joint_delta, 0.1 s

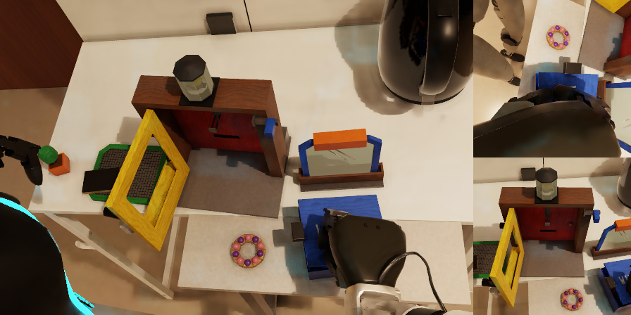R joints -55 -83 113 -33 21 19 -65, 220 -153 69, 12 53 -84, 92 27 30, 0, tips -28 83 122, -23 90 119, -56 44 54. L joints -78 116 -107 -6 -20 -28 -2, 212 268 170, -15 -31 -94, 92 -40 -1, 28, tips 7 66 131, 3 101 134, 43 41 59. Camera 22 -196 708, 44 27 -86, 21 -96 -20

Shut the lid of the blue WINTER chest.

R508530494523468500499500t500500500m500500500 L500500500500500500500499t500500500i500499500
